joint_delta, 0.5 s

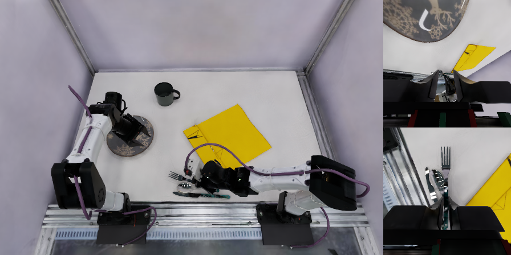R joints 72 81 33 3 3 0, 111 14 46, 27 67 -70, 94 -34 3, 12. L joints 1 81 65 -60 16 -49, 264 234 140, 23 -28 -93, 70 -62 36, 41. Camera -169 26 956, 51 2 -86, 0 -100 -2

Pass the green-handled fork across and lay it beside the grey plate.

R449593664456580594488 L349690747309399386508
